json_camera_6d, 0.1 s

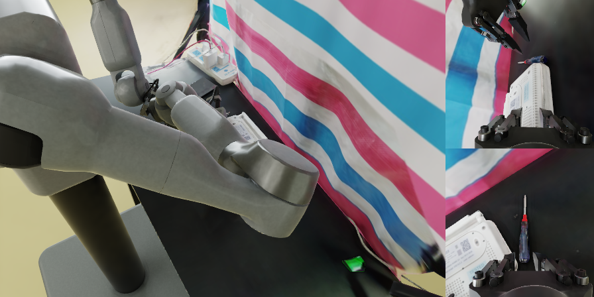R 42 35 1014, 47 42 78, -3 89 -46, 29. L -20 -41 1101, 87 46 15, -47 74 48, 28. Camera 867, 0 -64 -77
{"right": {"position": [0.042, 0.035, 1.014], "rotation": [0.884, -0.192, -0.426, -0.031, 0.886, -0.463], "gripper": 0.029}, "left": {"position": [-0.020, -0.041, 1.101], "rotation": [-0.114, 0.487, -0.866, -0.474, 0.740, 0.478], "gripper": 0.028}}

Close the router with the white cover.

{"right": {"position": [0.041, 0.038, 1.018], "rotation": [0.882, -0.162, -0.443, -0.070, 0.884, -0.462], "gripper": 0.030}, "left": {"position": [-0.018, -0.043, 1.102], "rotation": [-0.114, 0.490, -0.864, -0.473, 0.738, 0.481], "gripper": 0.027}}
